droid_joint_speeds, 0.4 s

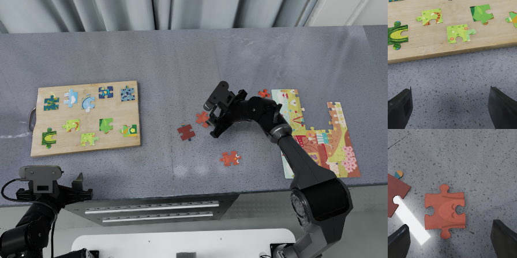R joints 17 104 -79 31 44 -54, 409 -100 58, 35 46 -81, 82 -58 3, 65. L joints 15 37 -34 -14 47 19, 207 306 106, 73 0 -69, -3 -100 -3, 69. Camera -1 4 859, 41 -4 -91, -3 -100 3

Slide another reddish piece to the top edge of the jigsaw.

[-0.01, 0.00, 0.01, 0.01, 0.00, -0.04, 0.38, 0.02, 0.00, 0.00, -0.01, 0.00, 0.02, 0.33]
